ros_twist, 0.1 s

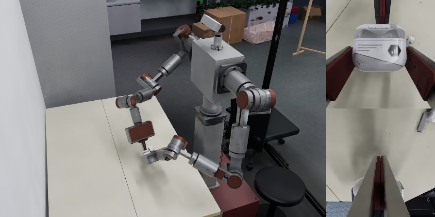R 459 101 68, -9 43 -90, -98 -18 1, 0. L 453 153 72, 14 -77 -63, -98 -18 0, 53. Camera 827 1413 1290, -28 -78 -56, -94 34 0

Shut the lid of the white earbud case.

right_twist: {linear: {x: -0.004, y: 0.014, z: 0.039}, angular: {x: -0.39, y: -0.09, z: 0.05}}
right_gripper: {position: 0.000}
left_twist: {linear: {x: 0.000, y: 0.000, z: 0.000}, angular: {x: 0.00, y: 0.00, z: 0.00}}
left_gripper: {position: 0.013}
